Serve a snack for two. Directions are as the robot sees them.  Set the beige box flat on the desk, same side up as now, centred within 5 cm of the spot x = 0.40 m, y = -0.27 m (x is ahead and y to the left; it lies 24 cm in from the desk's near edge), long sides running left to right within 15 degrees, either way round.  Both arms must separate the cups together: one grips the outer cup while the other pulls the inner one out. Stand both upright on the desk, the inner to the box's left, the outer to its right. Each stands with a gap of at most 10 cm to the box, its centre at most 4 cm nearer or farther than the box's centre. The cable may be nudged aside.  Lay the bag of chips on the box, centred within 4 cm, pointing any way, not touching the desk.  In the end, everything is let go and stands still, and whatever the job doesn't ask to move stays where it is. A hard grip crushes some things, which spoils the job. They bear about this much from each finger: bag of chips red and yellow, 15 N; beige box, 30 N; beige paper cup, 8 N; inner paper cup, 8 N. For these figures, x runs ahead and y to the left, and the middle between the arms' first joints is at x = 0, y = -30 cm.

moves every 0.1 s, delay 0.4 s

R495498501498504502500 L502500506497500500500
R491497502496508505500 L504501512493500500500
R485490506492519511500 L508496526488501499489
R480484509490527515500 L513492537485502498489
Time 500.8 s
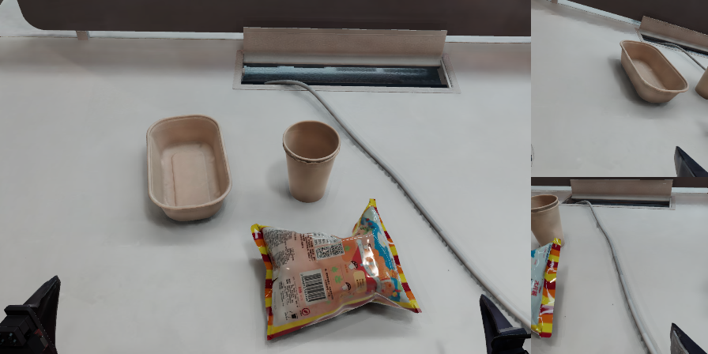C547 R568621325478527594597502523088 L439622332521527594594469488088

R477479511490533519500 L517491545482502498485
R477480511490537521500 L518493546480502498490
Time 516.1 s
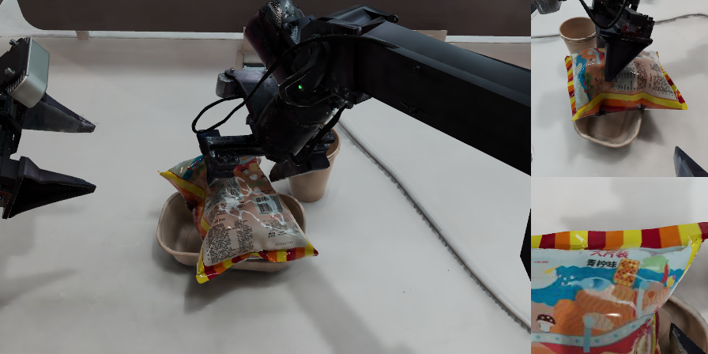C547 R498617366456589515582533548087 L460601357584551520524498403087

R554493506531482522500 L502498500500500497500
R547498509532481522500 L502498500500500497500
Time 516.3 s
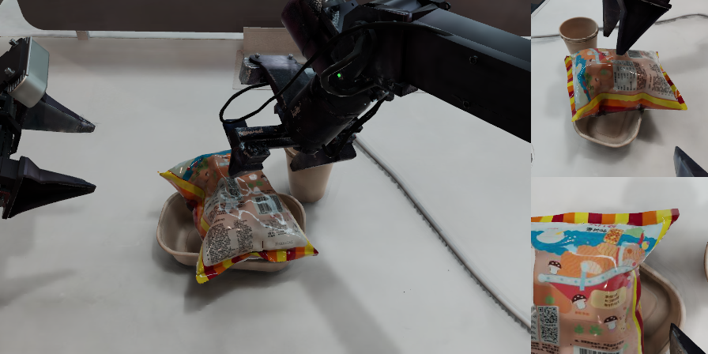C547 R506614363452586517578534552087 L460601357584551520524498403087

R531511518533479523500 L501498500500501497500
R521521524533479523500 L501498500500501497500
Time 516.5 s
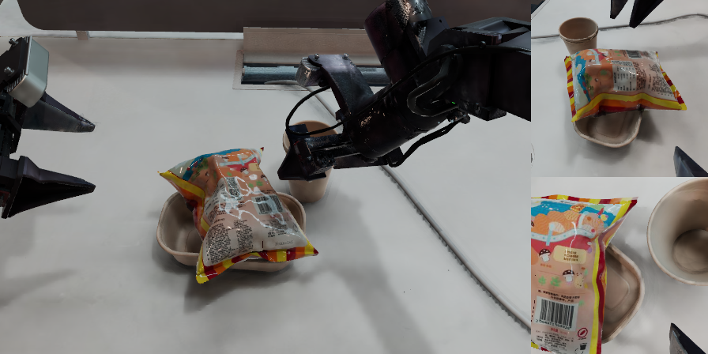C547 R524613363439575526569534564087 L460601357584551520524498403087

R513528527533480522500 L502498500499500497500
R512527527532481521500 L502498500500500497500
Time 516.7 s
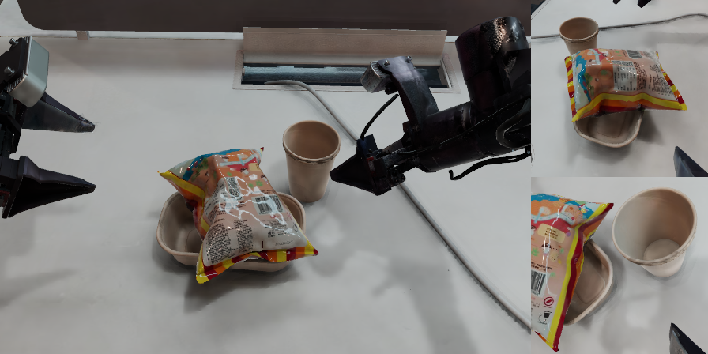C547 R533614364430564532562532572087 L460601357584551520524498403087

R508517520526485517500 L501498500500500497500
R505508512519489512500 L501498500500501497500
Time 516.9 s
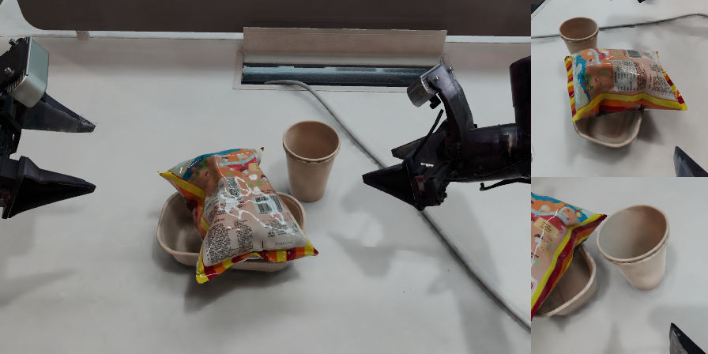C547 R540619368419547535550525583087 L460601357584551520524498403087

R501498505511493507500 L502498500500501497500
R499497500505496503500 L502497499500501497500
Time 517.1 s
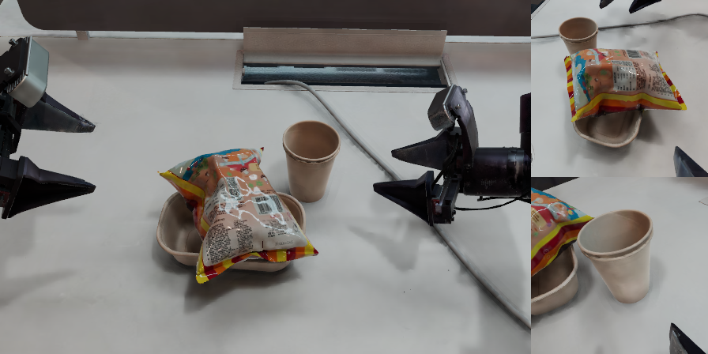C547 R544627374410529533538515591087 L460601357584551520524498403087

R499498497501497502500 L502498500500500497500
R499500497 L502498500500500497500
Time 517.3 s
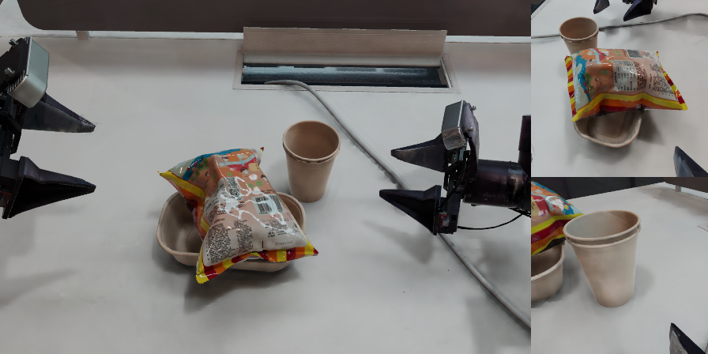C547 R546632378406516530531505595087 L460601357584551520524498403087

R498501497 L502498500500500497500
R498502497 L501497500499501497500
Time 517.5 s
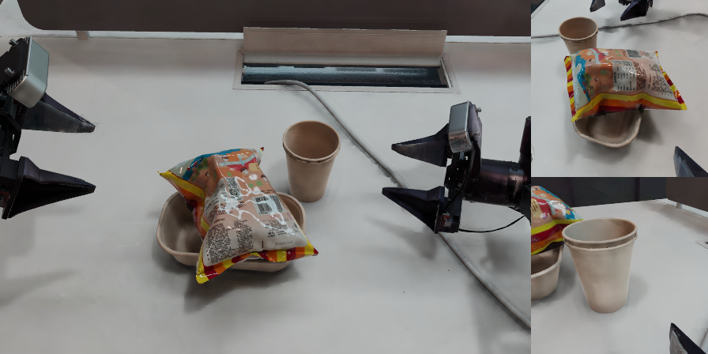C547 R546632379405511528528499596087 L460601357584551520524498403087

R499502497 L501497500499501497500
R499501497 L502498500500501497500
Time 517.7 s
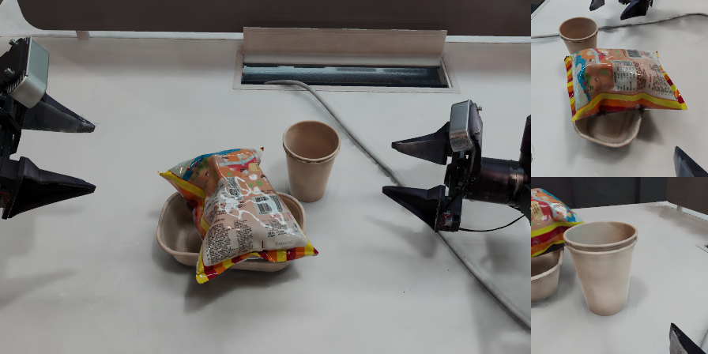C547 R546631379404510528528499596087 L460601357584551520524498403087

R499502497 L502499500500500497500
R499502497 L502498500500500497500
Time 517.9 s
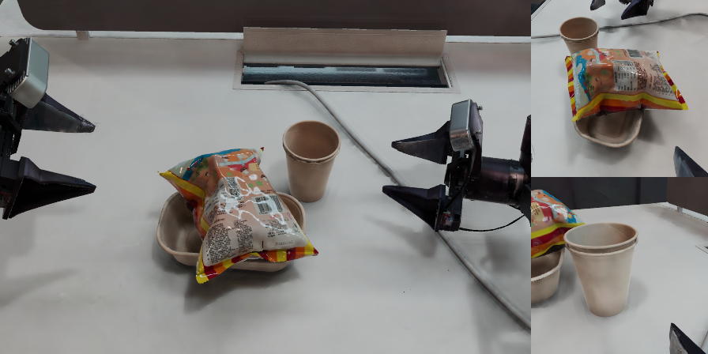C547 R546631379404510528528499596087 L460601357584551520524498403087

R499502497 L501498500500500497500
R498502497 L501497500500501497500
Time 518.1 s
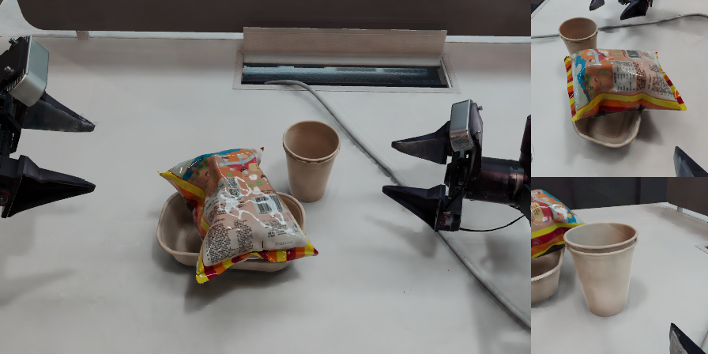C547 R546631379404510528528499596087 L460601357584551520524497403087

R498502497 L502497500500501497500
R492503499 L502498499500501497500
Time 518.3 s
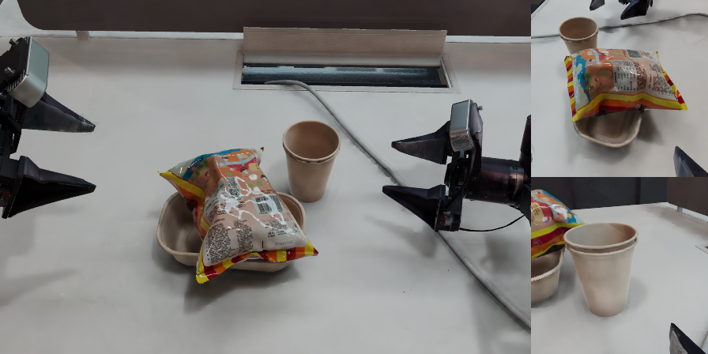C547 R546631379404510528528499596087 L460601357584551520524498403087

R485503501 L502498500500500497500
R470505505 L502498500500500497500
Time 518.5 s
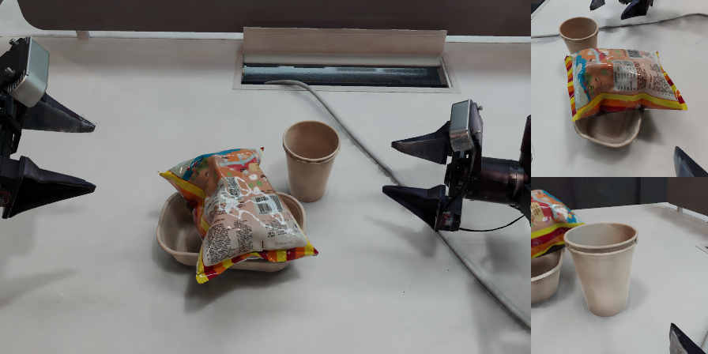C547 R546631379404510528528499596087 L460601357584551520524498403087

R460507510 L501498500500500497500
R457507511500499500495 L501498500500501497500
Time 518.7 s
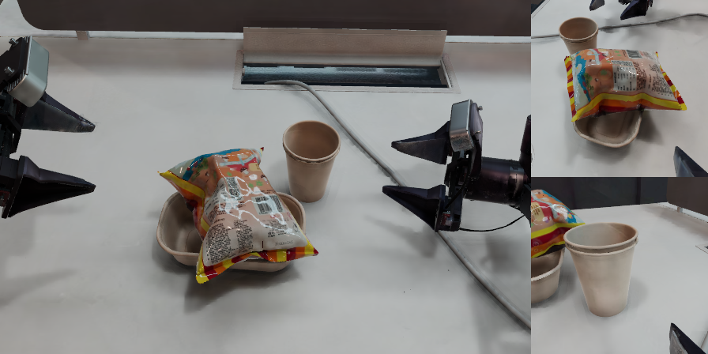C547 R546631379404510528528499596087 L460601357584551520524498403087

R461506511500500500495 L502498499500501497500
R467505510500500500495 L502498499499501497500
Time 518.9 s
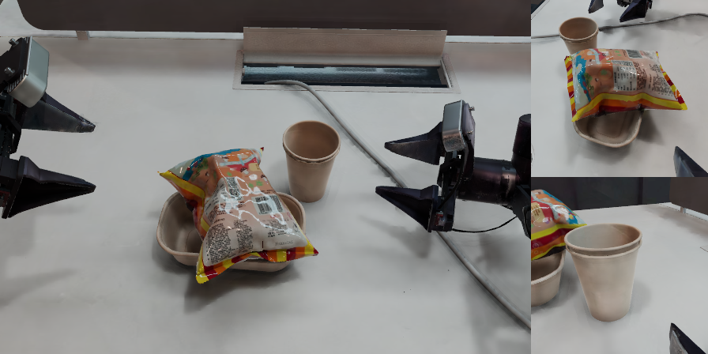C547 R541632380404510526526499596087 L460601357584551520524498403087

R471505509500500500495 L502498500499500497500
R479504506499500500495 L502497500500500497500
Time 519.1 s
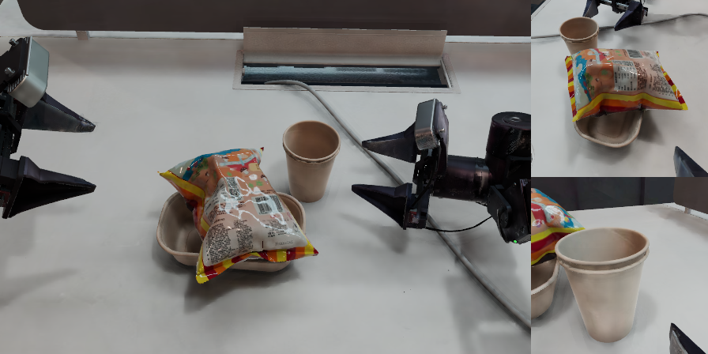C547 R534633382404510526526499597086 L460601357584551520524498403087

R486504504499500500495 L501498500500500497500
R493503502500500501495 L501498500500501497500
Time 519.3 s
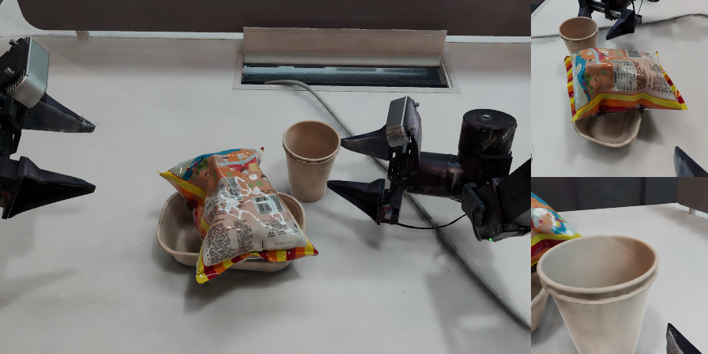C547 R526634384404510526526499597082 L460601357584551520524498403087

R497504501499500501495 L502498500500501497500
R498502500500499500495 L502498500500501497500
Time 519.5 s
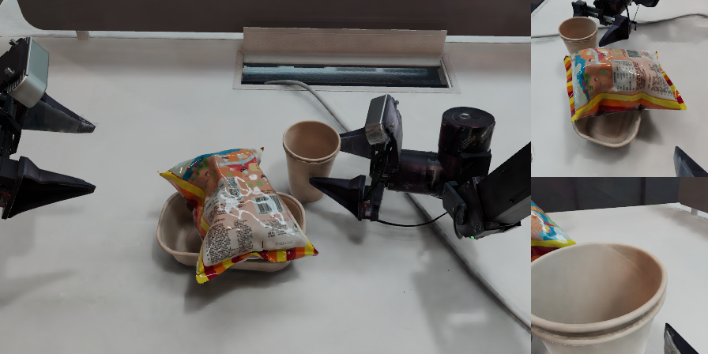C547 R521634385404510526526499597079 L460601357584551520524498403087

R498502499500499500495 L502498500500500497500
R499503499500499500495 L502498500500500497500
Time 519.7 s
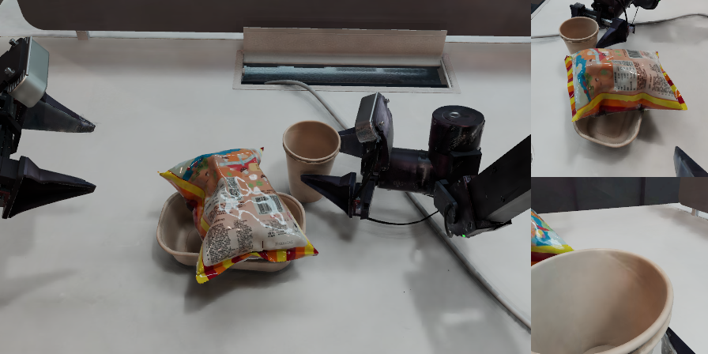C547 R520635386404510526526499597076 L460601357584551520524498403087

R499502499500499500495 L501498500500500497500
R499502499 L501497500500501497500
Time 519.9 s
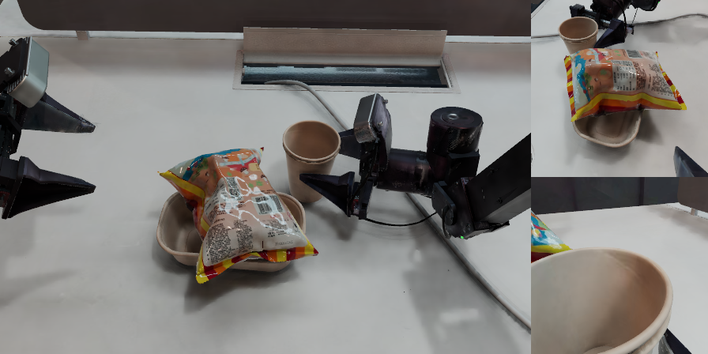C547 R520635386404510526527500596072 L460601357584551520524498403087

R499503499 L502497500500501497500
R499502499 L502497500500501497500
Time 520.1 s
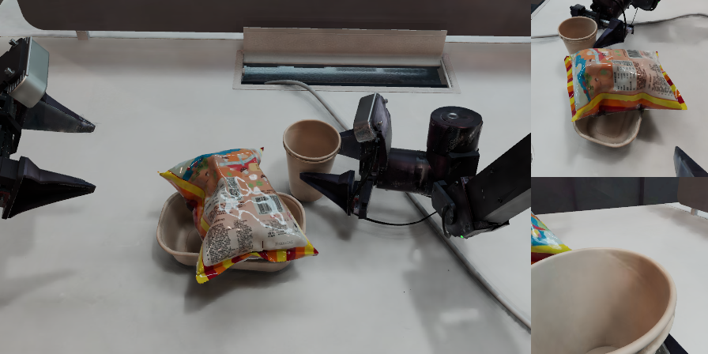C547 R520635386404510526527500596070 L460601357584551520524498403087

R499502499 L502498500499500497500
R499502499 L502498500499500497500
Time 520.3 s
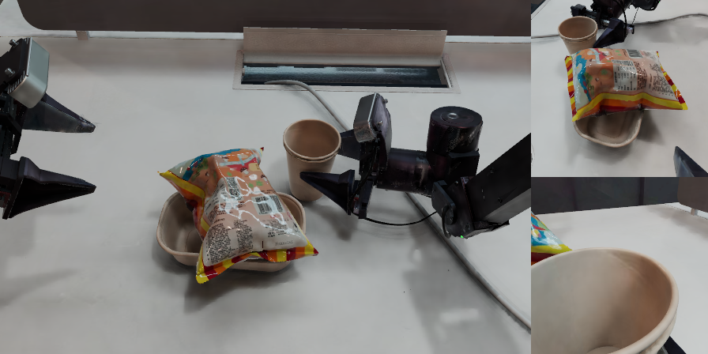C547 R520635386404510526527500596069 L460601357584551520524498403087

R499502499 L501498500500500497500
R499503499 L501498500500500497500
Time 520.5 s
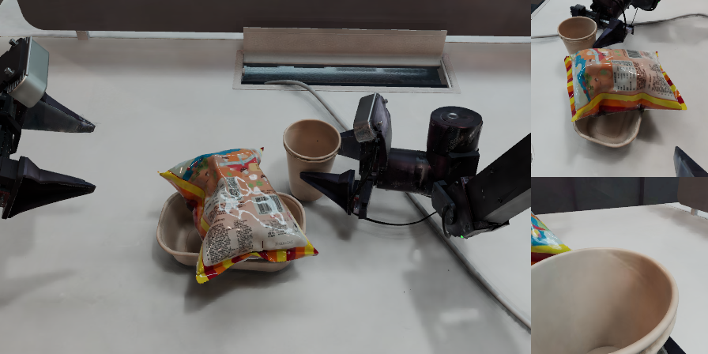C547 R520635386404510526527500596069 L460601357584551520524498403087

R500497499500499500495 L510498501500501496500
R501492498500499500508 L518497501500501495500
R507481493500500500500 L536496503501502493500
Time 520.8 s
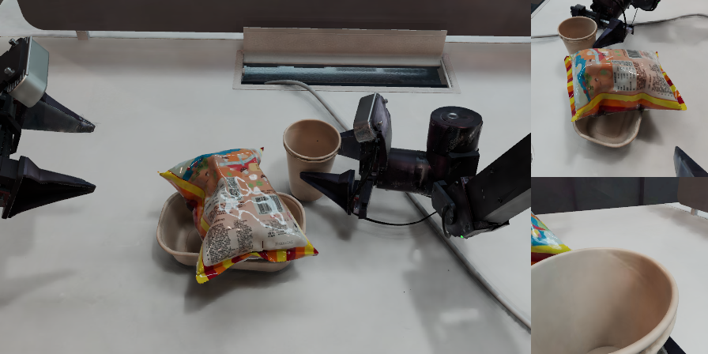C547 R520635386404510526527500596069 L460601357584551520524498403087

R514470489500501500500 L550495504501502492500
R522464482501502500500 L560494506501502491500
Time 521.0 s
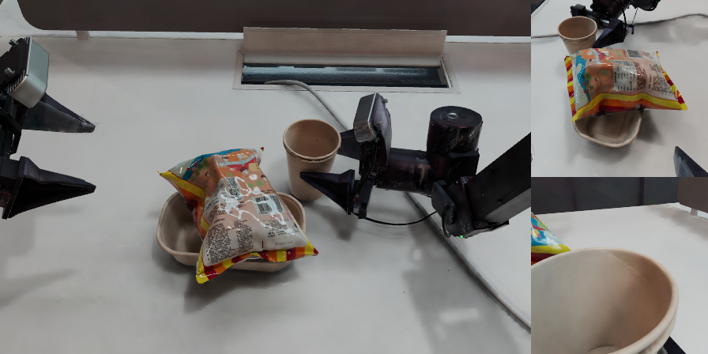C547 R520635386404510526526499596069 L460601357584551520525498403087

R530465476501504500500 L561494508501501491500
R532472470500504501500 L560495509501500491500
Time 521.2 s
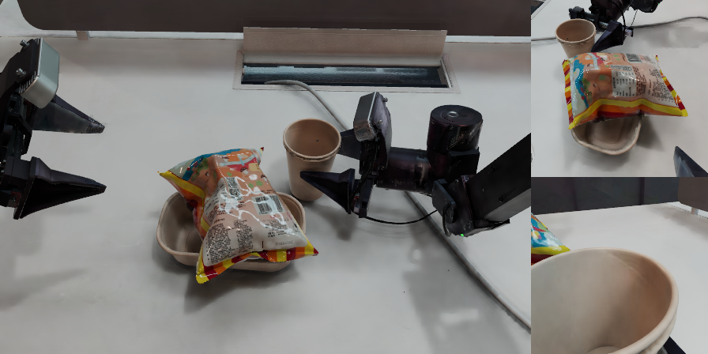C547 R520633385404511526526501596068 L466601358585549519524497403087

R530477466500504501500 L560495509501500492500
R526483464500504501500 L561497509501500492500
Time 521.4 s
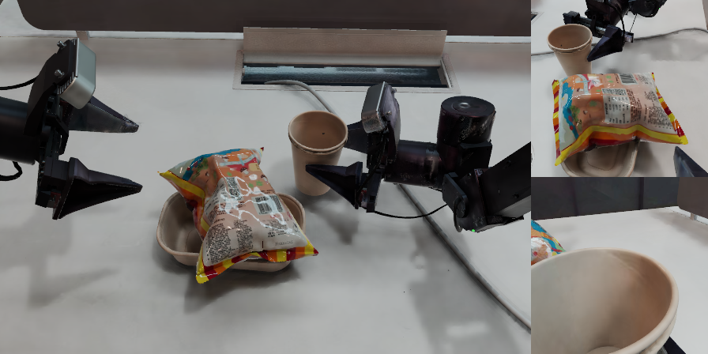C547 R524625382405511528528500596068 L477601358587545518521497402087

R524486464501504500500 L561497509501501492500
R517491473 L559496509501501492500
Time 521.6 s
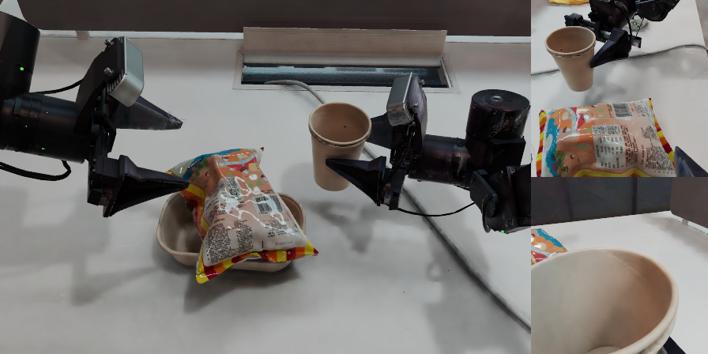C547 R530619377406511532532499595068 L489600359590541517520498402087

R511494481501501500500 L556495508502501492500
R505498489 L542495507502500494500
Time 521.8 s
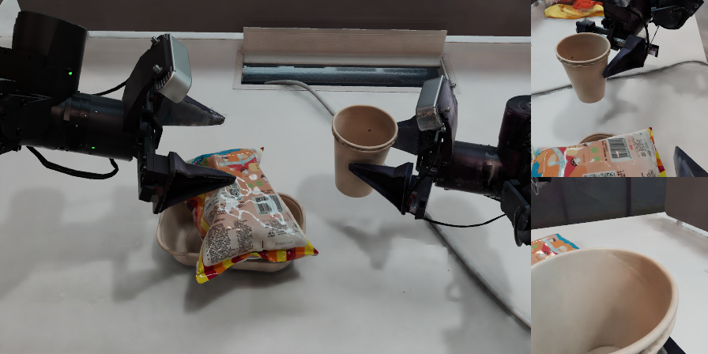C547 R535617372407511535535500594068 L498600360591538517519497402087

R501499495 L529496505502500495500
R500500498 L514496505501500497500
